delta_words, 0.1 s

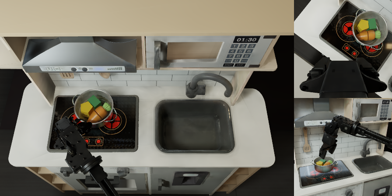R -196 705 262, -20 93 31, 81 -3 59, 49. Camera 869, -2 89 46, 100 2 0

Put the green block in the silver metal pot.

done
